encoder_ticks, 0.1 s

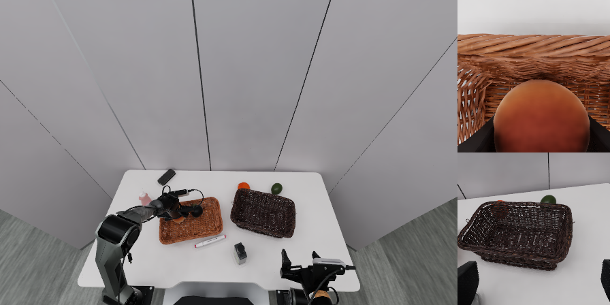R joints -7 -2 -28 7 59 -1, 116 -289 281, 89 3 -46, -2 -100 -10, 100. L joints -20 112 -59 7 35 -39, 343 201 50, 15 4 -99, 23 -97 0, 58. Camera -64 -50 1000, 66 0 -75, 1 -100 1
1965,2031,1731,2133,2723,2042,100,1816,3320,1371,2129,2449,1599,58

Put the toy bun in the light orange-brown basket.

1965,2031,1731,2133,2723,2042,100,1810,3327,1380,2131,2437,1594,17
